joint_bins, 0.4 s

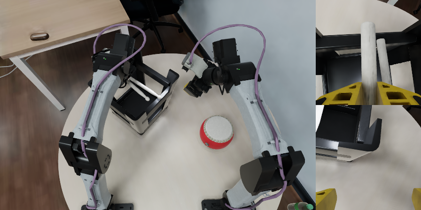R joints 8 97 102 -57 -22 -44, 418 -111 286, 51 45 -74, 80 -56 21, 72. L joints -15 113 122 -70 -18 -57, 465 161 267, 54 19 -82, 66 -71 27, 13. Camera -34 17 889, 50 0 -87, -4 -100 -2

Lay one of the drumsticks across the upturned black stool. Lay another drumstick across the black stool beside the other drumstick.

74 103 83 117 106 72 245 124 128 115 134 126 121 0
